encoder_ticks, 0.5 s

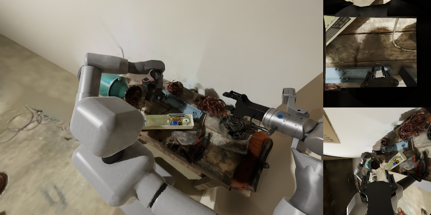R joints -50 102 86 -89 -135 51 -76, 393 -228 398, 33 82 -47, -2 -49 -87, 58. L joints -121 29 132 -83 -14 -41 -65, 467 170 45, 0 0 -100, -12 99 0, 26. Camera -1 -209 791, 46 35 -82, 60 -80 0
1475,3212,3027,1031,515,2628,1182,58,669,2380,3550,1107,1888,1579,1312,26

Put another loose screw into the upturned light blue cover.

1475,3212,3027,1031,515,2628,1182,58,692,2380,3552,1106,1918,1589,1336,25
